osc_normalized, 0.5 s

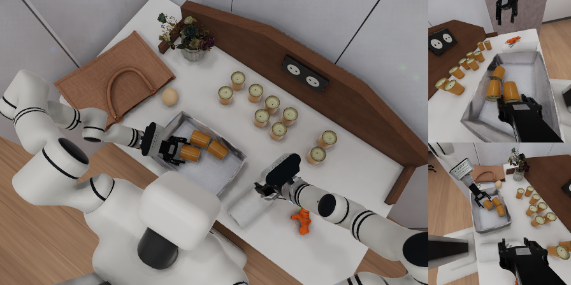R 288 -92 176, 11 43 -89, 97 -25 0, 59. L 228 188 33, 39 -58 -72, -92 -30 -26, 61. Camera 76 -66 1118, 22 17 -96, 59 -81 -1

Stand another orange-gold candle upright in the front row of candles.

[0.000, 0.000, 0.000, 0.000, 0.000, 0.000, -0.95, 0.021, -0.024, -0.030, -0.012, 0.009, 0.000, -0.18]
